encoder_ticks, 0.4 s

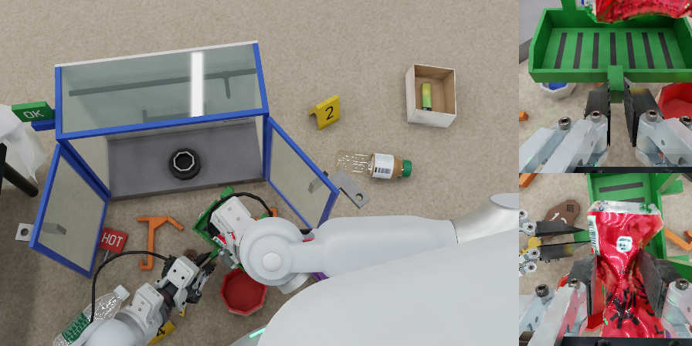R joints -26 67 -50 102 95 -37 68, 344 57 155, 31 17 -94, 46 -89 -1, 34. L joints 47 -39 42 -84 -33 -15 4, 344 100 92, 50 -69 -53, -81 -59 0, 12. Camera 103 66 1172, 34 -9 -94, -25 -97 0
1751,2816,1485,3206,3128,1623,2817,34,2579,1606,2521,1088,1673,1876,2090,12

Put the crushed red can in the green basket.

1837,2844,1439,3133,3133,1635,2742,0,2579,1606,2521,1088,1673,1876,2090,0
